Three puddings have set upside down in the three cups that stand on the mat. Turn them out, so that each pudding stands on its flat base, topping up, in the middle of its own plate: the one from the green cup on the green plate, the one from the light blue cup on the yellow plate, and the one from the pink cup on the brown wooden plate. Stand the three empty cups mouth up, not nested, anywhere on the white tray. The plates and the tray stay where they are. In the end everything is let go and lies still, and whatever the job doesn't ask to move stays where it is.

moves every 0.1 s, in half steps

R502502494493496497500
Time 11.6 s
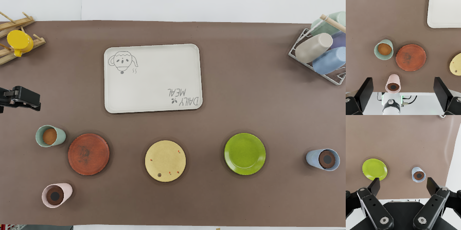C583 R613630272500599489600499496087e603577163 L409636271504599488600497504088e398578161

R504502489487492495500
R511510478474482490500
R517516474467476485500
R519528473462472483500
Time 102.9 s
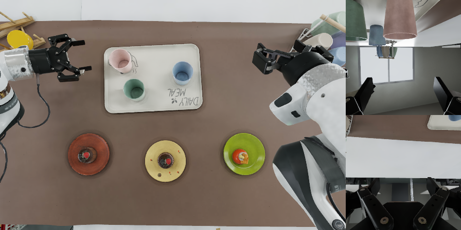C583 R562628311492567573400498491087e601575153 L435675322591530527471500596088e384601198

L501504487493506502500
L500500494
hold
L500496504
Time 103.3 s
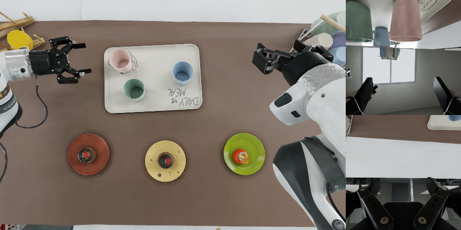C583 R562628311492567573400498491087e601575153 L434676320592531525473502596088e384601198

L500496504
L500496506
L500498504
L500500504
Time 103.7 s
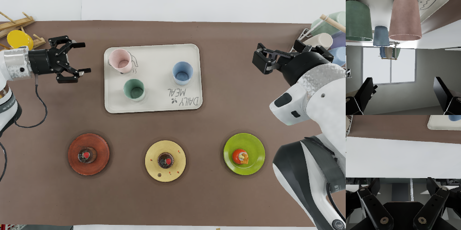C583 R562628311492567573400498491087e601575153 L434675321592531525473502596088e384601198

hold
hold
hold
hold
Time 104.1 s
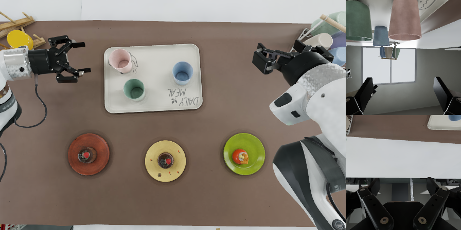C583 R562628311492567573400498491087e601575153 L434675321592531525473502596088e384601198

hold
hold
hold
hold
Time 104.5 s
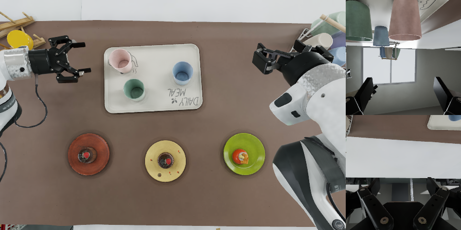C583 R562628311492567573400498491087e601575153 L434675321592531525473502596088e384601198

hold
hold
hold
hold
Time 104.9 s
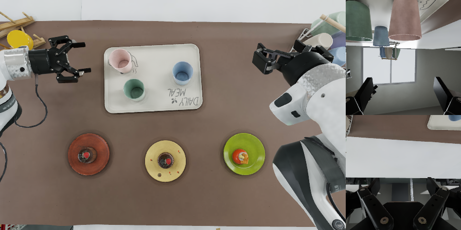C583 R562628311492567573400498491087e601575153 L434675321592531525473502596088e384601198

done
